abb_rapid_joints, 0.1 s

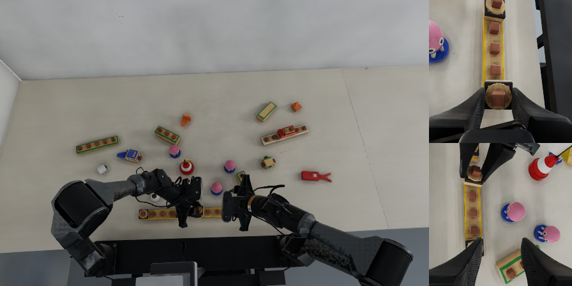R joints 50 61 -20 3 23 -42, 148 -123 117, 32 38 -87, 95 -8 31, 45. L joints -46 106 -43 -64 37 99, 132 -3 46, -25 -51 -82, -96 5 27, 30. Camera -40 -48 1013, 40 -3 -92, -5 -100 1
T_ROB_R: MoveAbsJ [49.9,61.2,-20.4,2.7,22.7,-41.8], vmax, fine, tool0;
T_ROB_R: g_MoveTo 45.5;
T_ROB_L: MoveAbsJ [-46.0,106.1,-42.6,-64.2,36.6,98.8], vmax, fine, tool0;
T_ROB_L: g_MoveTo 30.4;

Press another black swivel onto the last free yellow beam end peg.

T_ROB_R: g_MoveTo 46.3;
T_ROB_L: MoveAbsJ [-46.7,106.9,-42.3,-65.0,35.3,99.5], vmax, fine, tool0;
T_ROB_L: g_MoveTo 0.0;
